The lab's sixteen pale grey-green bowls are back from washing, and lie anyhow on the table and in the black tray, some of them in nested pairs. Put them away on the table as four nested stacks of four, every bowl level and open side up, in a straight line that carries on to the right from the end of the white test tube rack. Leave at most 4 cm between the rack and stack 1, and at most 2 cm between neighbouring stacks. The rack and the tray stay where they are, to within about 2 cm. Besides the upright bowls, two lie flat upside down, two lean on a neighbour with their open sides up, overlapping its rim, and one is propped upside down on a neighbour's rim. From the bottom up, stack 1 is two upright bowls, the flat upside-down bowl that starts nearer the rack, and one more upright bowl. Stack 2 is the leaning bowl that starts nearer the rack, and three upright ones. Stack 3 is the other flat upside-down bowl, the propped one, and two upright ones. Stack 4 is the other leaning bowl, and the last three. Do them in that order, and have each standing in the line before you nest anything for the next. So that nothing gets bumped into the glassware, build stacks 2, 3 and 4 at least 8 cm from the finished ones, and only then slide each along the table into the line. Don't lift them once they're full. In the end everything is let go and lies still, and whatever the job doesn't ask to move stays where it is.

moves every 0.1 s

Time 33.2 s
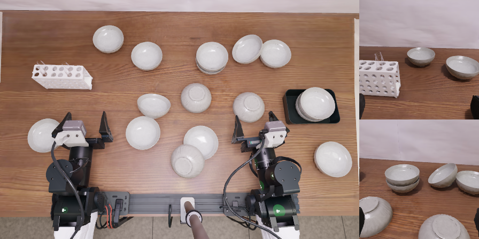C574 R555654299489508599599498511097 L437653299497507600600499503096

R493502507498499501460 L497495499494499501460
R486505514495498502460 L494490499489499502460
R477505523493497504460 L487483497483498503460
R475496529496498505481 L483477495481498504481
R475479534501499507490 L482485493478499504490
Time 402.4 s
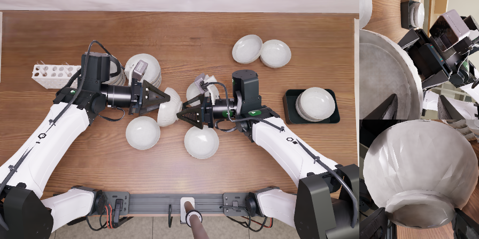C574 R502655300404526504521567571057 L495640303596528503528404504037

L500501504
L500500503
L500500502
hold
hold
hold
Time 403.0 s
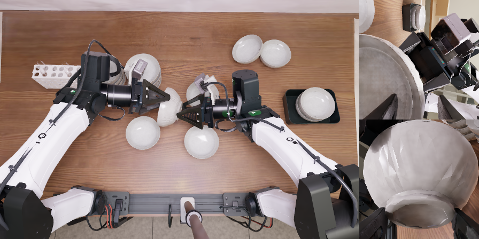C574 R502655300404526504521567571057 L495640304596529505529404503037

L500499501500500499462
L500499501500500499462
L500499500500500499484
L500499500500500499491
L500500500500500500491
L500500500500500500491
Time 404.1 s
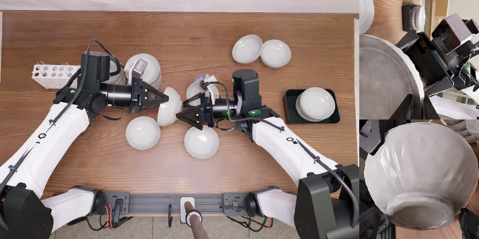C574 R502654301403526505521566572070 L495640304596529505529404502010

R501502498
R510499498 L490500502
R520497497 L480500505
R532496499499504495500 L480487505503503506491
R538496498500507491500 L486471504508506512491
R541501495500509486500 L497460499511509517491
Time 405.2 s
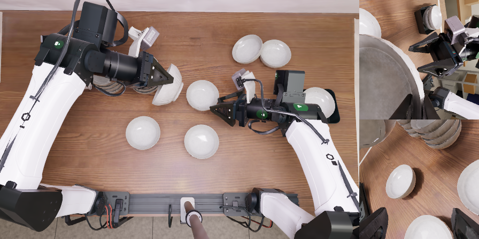C574 R527652304415546527551556565056 L498623309584554504554419476010

R546518499494512476482 L529523507510504526491
R547518498494512476500 L527525510511503526491
R548518498493511476500 L526527512512503526491
R548518498492511476500 L525528514513502526491
R548518498492510476500 L523530514514503526491
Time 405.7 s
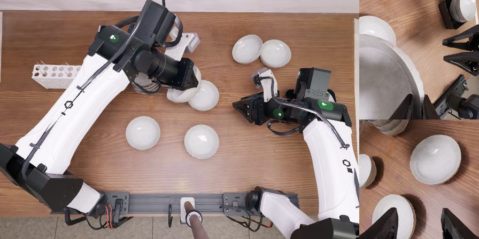C574 R546655307438568539576539551039 L515633311563577506572444459010

R548518499491510476500 L521531514515503526491
R549520498490510476500 L519532514516503525491
R550520499488510476500 L517532514516504525491
R551521498487509476500 L516533514517504526491
R551521498487509476500 L515533515517505526491
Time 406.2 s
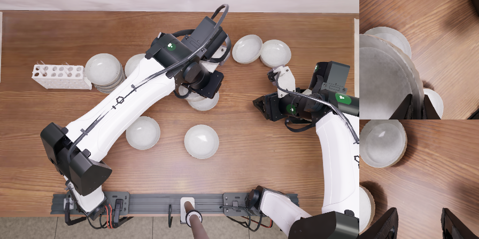C574 R564658309464584541590520538039 L526646313541590516580474446010

R551521498486509476500 L512535514517505526491
R551520497486509477500 L510536513517505526491
R552519498485508477500 L506537513518505527491
R553519497485508477500 L505536514518505527491
R552519496484508477500 L501536514518505526491
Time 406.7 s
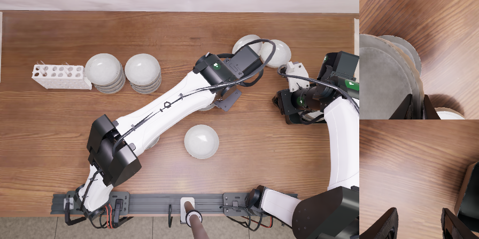C574 R580662311489593534596501527039 L533661314519594527578502437010

R552519495483508477500 L498535514518505525491
R538515494486505483500 L494522513515503519491
R536514494487505484500 L493511512511502513491
R533513493487504486500 L491503511508500508491
R533513494487504486500 L491502509506500507491
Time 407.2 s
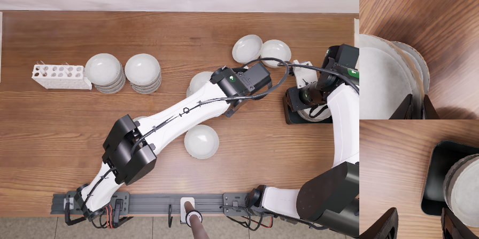C574 R594665312511597522597484521039 L535669316505592538572523435010

R526513494489503489500 L491502507505500506491
R521513492489502490500 L491503505504500506491
R519512493490502491500 L492503504503499505491
R519512495491502492500 L495502503502499504491
R517512496491502492500 L497501501
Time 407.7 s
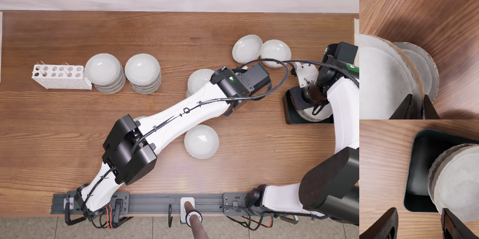C574 R600668312519597515596478520039 L533669317502591542571528436010

R517511496492502493500 L498502500
R516510496492502493500 L499501499
R516510496492502493500
R514510496493502493500 L501499499
R512508495494501495500 L502498499
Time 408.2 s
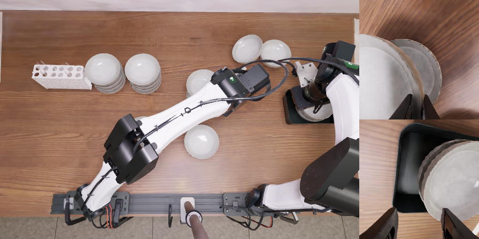C574 R603670312525596511594473519039 L532670317499591542571530436010

R509507495494501496500 L502498500
R507507495495501497500 L502498500
R507507495495501497500 L502499499
R506507495495501497500
R505506495495500498500
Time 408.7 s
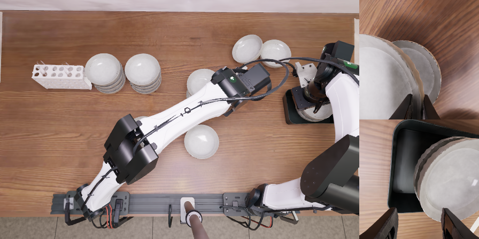C574 R605671312527596508594471519039 L533670317500591542571530436010

R504504496497500499500
R502501497
R501499498
hold
hold
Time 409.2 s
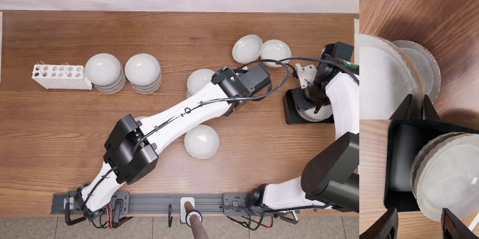C574 R606671311529596507594471519039 L533670317500591542571530436010

hold
hold
hold
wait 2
R502507502 L501510499
R504514502 L502517498
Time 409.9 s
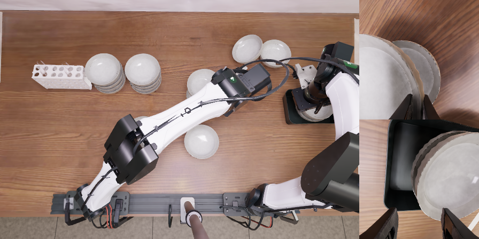C574 R606671311528596506594471520039 L533670317500591542571530436010

R505517503 L502522497
R505521503 L502523497
R503522501 L503520498
R502521500 L503516499
R501519500 L502514500
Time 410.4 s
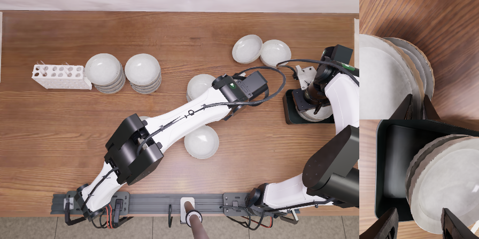C574 R608675312529596507594470519039 L533676316499591542571530436010

R500516500 L502512500
R500516500 L501512500
R500516499 L500513500
R500517499 L500515499
R499516498 L500512499
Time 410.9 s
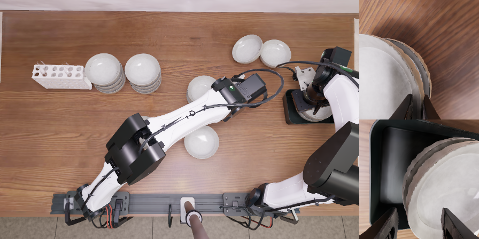C574 R609678313529595507593470519039 L534679316500591542571530436010

R498513498 L500509500
R498511498 L500507499
R498510498 L499506499
R497510497 L498506499
R497510497 L498506499
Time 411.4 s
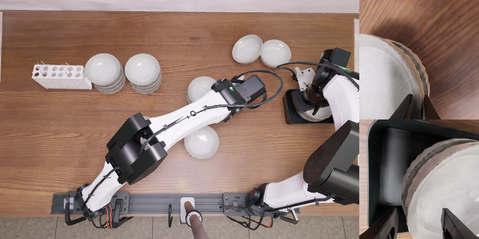C574 R610679313529595507593470519039 L534681316500591542571530436010

R497509497 L499503499
R499506499
R499502500
hold
hold
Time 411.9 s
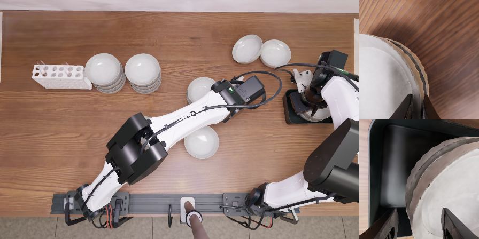C574 R609681312529596506594471520039 L534682316500591542571530436010

hold
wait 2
R500499500499500499461 L500499500500500500529
R500499500499500499461 L499499500500500500529
R500499500499500499484 L499499500500500500522
R500500500500500500491
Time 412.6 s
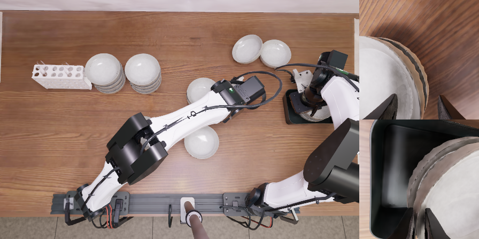C574 R609681312528596506594471520010 L534682316500591542571530436037

R500499500500500500491
R500499500500500500491
R500489500 L500490496
R500480500 L500481493
R501466501 L500469487
R501454503 L500457485
R494450504503498498491 L494451482501503499500
R485451501502496498491 L486451480501505499500
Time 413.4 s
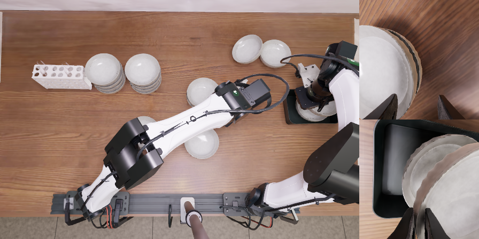C574 R609672312527596505594472521010 L534674311500591541569530434037

R472460499502494499491 L474464478499507502500
R463468499502493499491 L466479475498510505500
R459475499502493499491 L462492475497511507500
R459478500503494499491 L464497475497513506500
R460482499503494499491 L468495478497513503500
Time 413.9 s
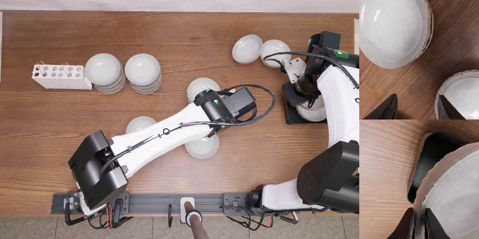C574 R593664313526596508590473533010 L519669301497592539560533427037

R460484498502495498491 L471494479498513502500
R460487497502495498491 L472494481498513501500
R460488497502495498491 L471497481498513501500
R462489496502496498491 L470499481498513502500
R463488497503496498491 L470500481498514502500
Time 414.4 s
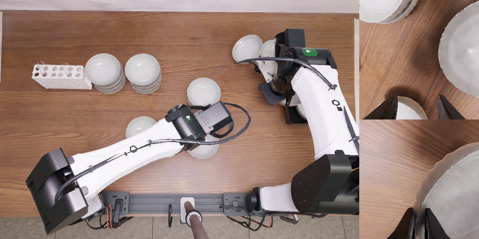C574 R576662314524596511586474544010 L505669291498593536546533418037

R462489497503496498491 L470500482497513502500
R462488498504496498491 L469502483497513502500
R462488498504496498491 L468503484497513502500
R463487500504496498491 L468504483497513503500
R463487502504496498491 L468505483497513503500
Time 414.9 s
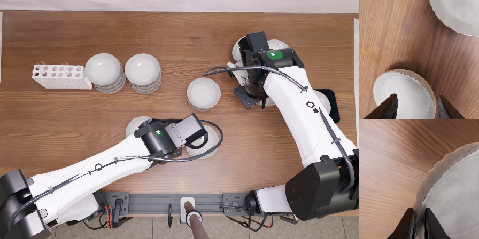C574 R558662313523597512580474554010 L490671284498594534532532411037

R463487504505496499491 L469506483497513503500
R462491505504496499491 L467509483497513503500
R462494504503496498491 L468510483497513503500
R462495505503496498491 L470514486497513503500
R462495505503496498491 L473517489496513503500
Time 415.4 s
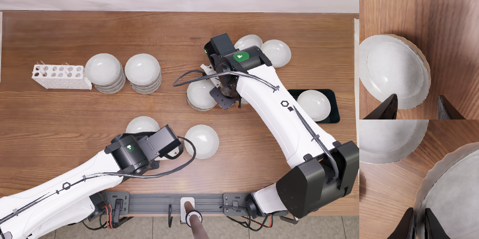C574 R543661314521596516575474561010 L477675277498595532519532407037

R462495505503496499491 L484513494497510502500
R462495505504496499491 L495506497498507500500
R475494504504498499491 L504500500499504499500
R478495504503498499491 L504499500499502498500
R481495505503499499491 L503499499
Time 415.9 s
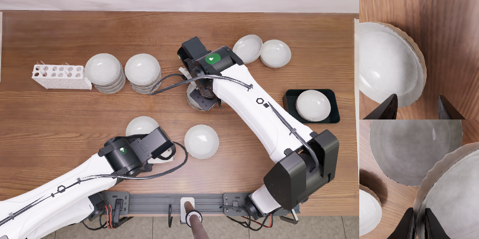C574 R529662314520597517569474567010 L472678276497595530511531405037

R478496506503498499491 L502499499
R482496504503498499491 L502499499
R487497504503499498491
R490497504504499499491
R490498504504499499491 L500498501
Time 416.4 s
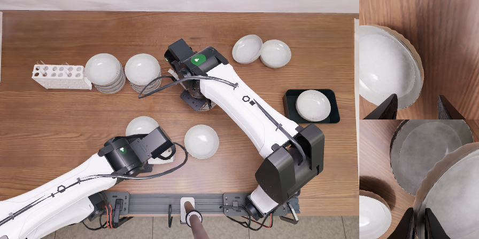C574 R522663314519597518566474570010 L473678275498596529510529405037

R489498505504499499491 L500498501
R490499506504500499491 L500498501
R490499507504500499491
R490497508505500500491
R490495508505500500491
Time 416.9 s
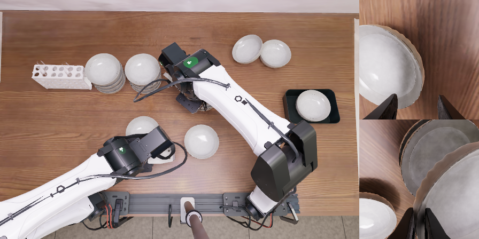C574 R519665313520597517564474572010 L473678276499596529511529405037

R492494508505500500491
R495494508505501500491
R497494508505501500491
R497494507505501500491
R497494507505501500491
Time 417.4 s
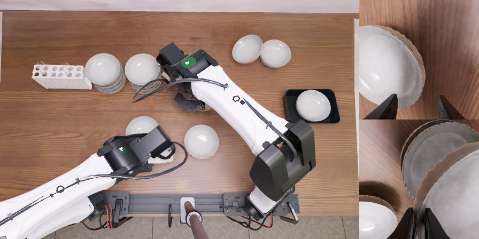C574 R518665314519596518564474572010 L473678276499596529511529405037

R498494506504501500491
R498495505503501500491
R499497503
hold
hold
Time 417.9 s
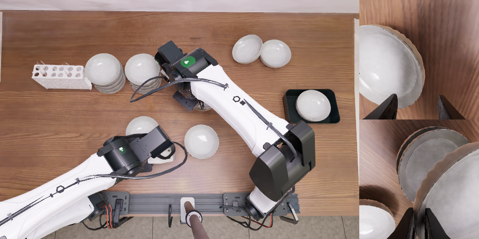C574 R517663316520596521565471571010 L473678276499596529511529405037

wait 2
R499511499 L500508502
R499518500 L500515504
R499522499 L500519505
R500524498 L499523503
R500522499 L499522501
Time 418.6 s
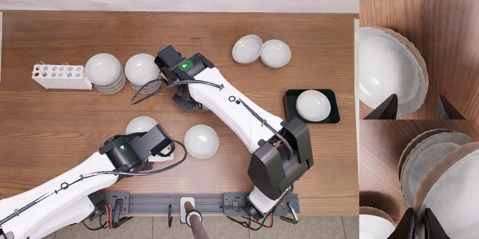C574 R517668316520596522565471571010 L473681277499595530511530405037

R499519499 L500520501
R500516499 L500518501
R501513498 L499516500
R501513498 L498516500
R502514497 L498516499
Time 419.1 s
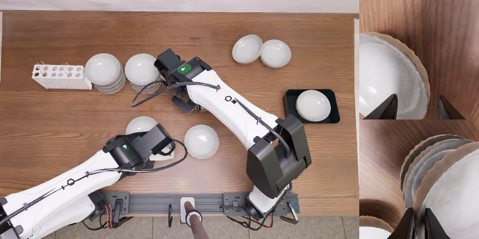C574 R516672317519596522565471570010 L473684279500595531511530405037

R503516496 L497517499
R503514496 L497515498
R503510496 L497513498
R502507497 L498511497
R503506496 L497511496
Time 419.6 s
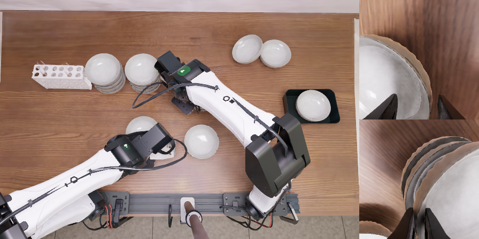C574 R516674317519596523565471570010 L473685279500595531511531406037

R503506495 L497511495
R503506495 L497511495498501502500
R503505496 L497509496
R502503497 L499505498
R501501499
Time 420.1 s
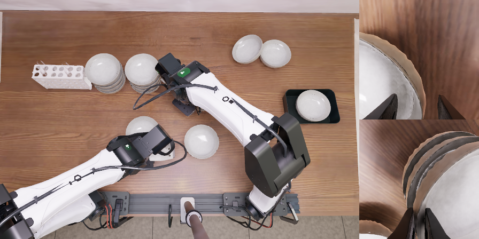C574 R517676316520596521564471571010 L472688279498596529511529405037

hold
hold
hold
hold
R500500499500500500529 L499500499500500500462
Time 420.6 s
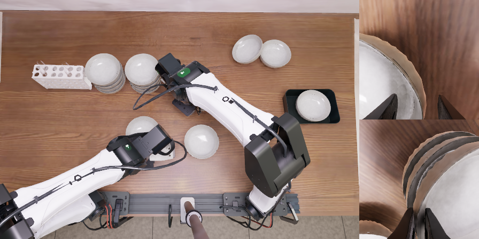C574 R517676316520596521564471571010 L472688279499595530511530405037

R500500499500500500529 L499500499500500500462
R500500499500500500522 L500500500500500500484
L499499500500500500491
L499499499500500500491
L500500499500500500491
R498490497
R496480495
R495466494502501503500
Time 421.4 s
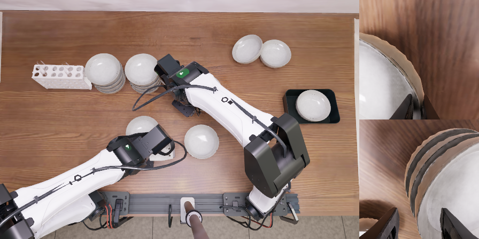C574 R517676315521596521564471571037 L472688279499595530511530405009

R495454494504502506500
R508451494506504511500 L499490500
R519452493507505514500 L499480500
R531464493507506516500 L502467502
R538479495507506516500 L509455507501502499491
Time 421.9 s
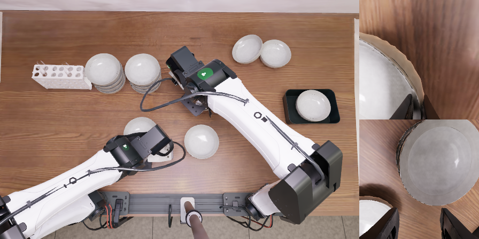C574 R523660312511595528572473564037 L472684277497596528510528404009

R538492498507505517500 L517451513502503498491
R534496501508503518500 L518454515501503499491
R530496505510502519500 L520460516501504501491
R529495507512501519500 L522466517500504502491
R527495508513500519500 L525470519500504502491
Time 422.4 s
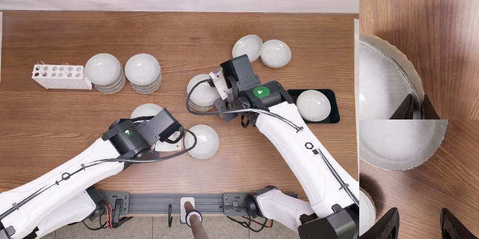C574 R540662309501594533583481553037 L479670283500596529508529405010

R527496509513499519500 L528470520500504501491
R527495510514499519500 L530471521501504500491
R527496510515498519500 L532473522501505500491
R527495509515498519500 L532475522501505500491
R526494510516497518500 L533477523501505500491
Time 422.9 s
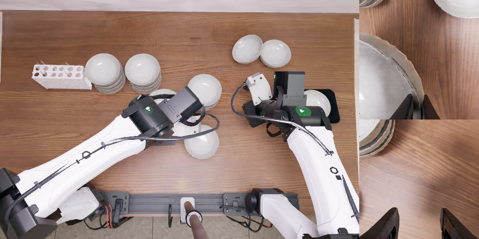C574 R559666308486589544591495540037 L491660292501596529503529404010

R526492510517497518500 L534479523501505500491
R527492510517496517500 L534480523501505500491
R527490509518496517500 L535482524501505500491
R527488509518496516500 L535484524501504500491
R513489509514494512500 L536487524500504500491
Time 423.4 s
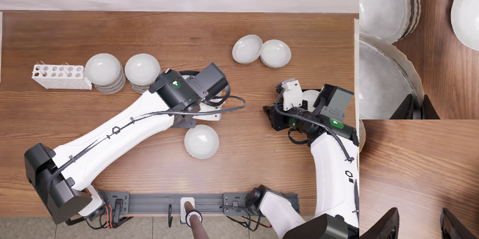C574 R575668308475578557595508531037 L505654302503596529498529404010

R500489508511492508500 L535489523500505500491
R490489508510491504500 L524493515500504500491
R492489507508493503500 L521497513501504501491
R494491506507494502500 L519499511501503501491
R495491505506495502500 L523499515501503500491
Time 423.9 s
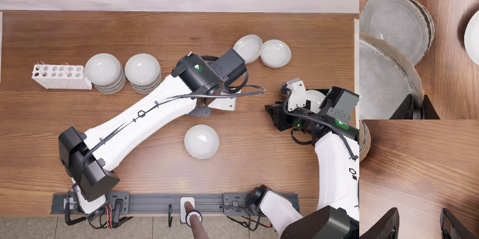C574 R574667309469574559593510536037 L514653309503596528494528404010

R496493505505496502500 L519500512
R498494503504498501500 L514502509
R499496502 L510504506
R501498501 L510504506502502499491
L511505507502502498491
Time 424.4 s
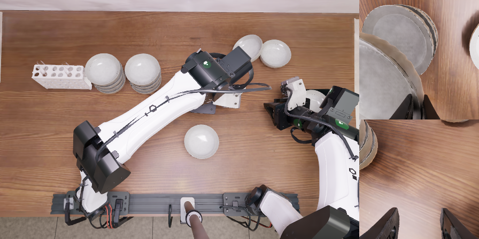C574 R573665310466571561591510539037 L517655311503596527493527404010

L512506508502502498491
L513508508502502498491
L513510508
L511508507
L510506506
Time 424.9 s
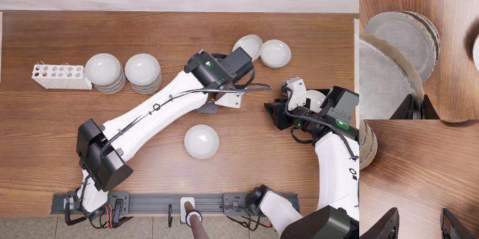C574 R573665310466571562591510539037 L519657312504596528492528404010

L508503505
L508503505
L507503504
L507503504
L506502504
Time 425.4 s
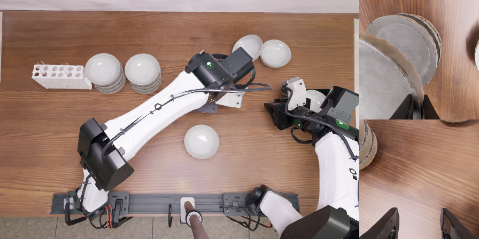C574 R573665310466571562591510539037 L520658312504596528491528404010

L505500503
L503498503
L502497502
L502497502
L501497501
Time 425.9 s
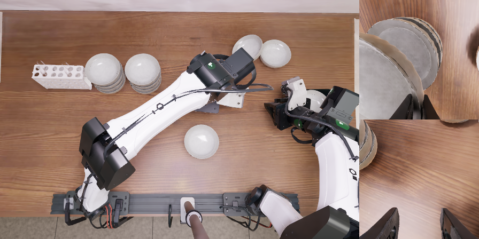C574 R573665310466571562591510539037 L520659313504596528491528405010

L501497501
L500498501
hold
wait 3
L500509500
L501517499
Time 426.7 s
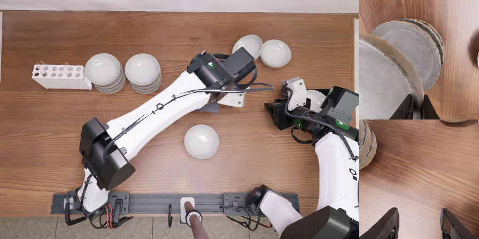C574 R574665310466571562592510539037 L521659313505595529491530405010

L501521499
L500522497
L501518498
L501516499
L500514499
